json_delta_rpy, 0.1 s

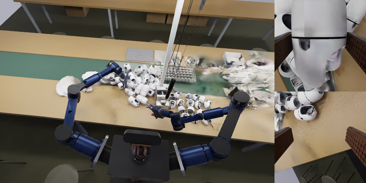R 365 -65 187, 45 44 -78, -50 -60 -62, 75. L 664 154 140, 34 -16 -93, -89 25 -37, 69. Camera -183 19 1285, 55 3 -83, 9 -100 3

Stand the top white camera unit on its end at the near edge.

{"right": {"position": {"x": 2.3, "y": 3.3, "z": 0.3}, "rotation": {"roll": 0.3, "pitch": -0.3, "yaw": 0.3}}, "left": {"position": {"x": -4.8, "y": -2.9, "z": 0.5}, "rotation": {"roll": 0.7, "pitch": -0.6, "yaw": -4.1}, "grip": 0.79}}
